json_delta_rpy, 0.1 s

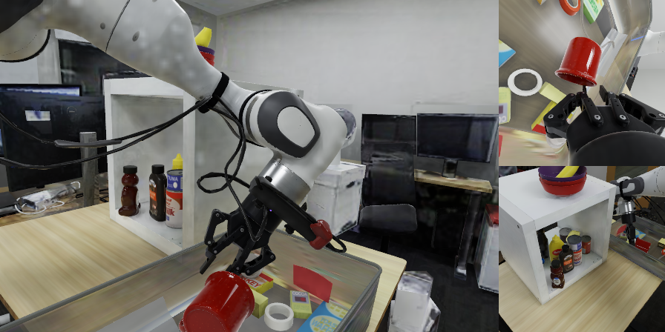R 483 -293 77, -52 34 -78, -47 64 60, 36. Camera 131 -598 360, 81 56 -20, 58 -81 5

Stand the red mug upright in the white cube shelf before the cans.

{"arm": {"position": {"x": -3.1, "y": -0.5, "z": -1.1}, "rotation": {"roll": -0.3, "pitch": 0.8, "yaw": 0.2}, "grip": 0.40}}
